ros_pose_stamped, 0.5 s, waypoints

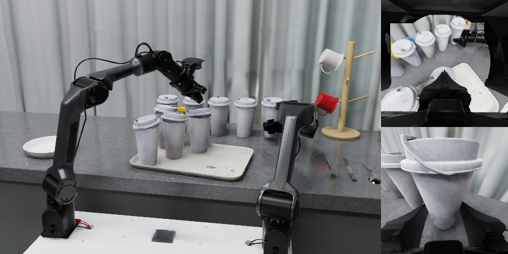R 608 -300 61, 84 50 -22, 52 -86 2, 67. L 408 -30 201, 57 -46 -68, -62 -78 1, 0. Camera -910 -228 513, 94 16 -30, 17 -99 0
right_pose: {position: {x: 0.6080, y: -0.3001, z: 0.0612}, orientation: {x: -0.749, y: -0.216, z: -0.605, w: 0.161}}
right_gripper: {position: 0.0668}
left_pose: {position: {x: 0.4078, y: -0.0304, z: 0.2012}, orientation: {x: 0.866, y: -0.301, z: 0.376, w: 0.135}}
left_gripper: {position: 0.0000}

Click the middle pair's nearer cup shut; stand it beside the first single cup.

right_pose: {position: {x: 0.6083, y: -0.2993, z: 0.0705}, orientation: {x: -0.744, y: -0.215, z: -0.611, w: 0.161}}
right_gripper: {position: 0.0633}
left_pose: {position: {x: 0.4079, y: -0.0303, z: 0.2012}, orientation: {x: 0.866, y: -0.301, z: 0.376, w: 0.134}}
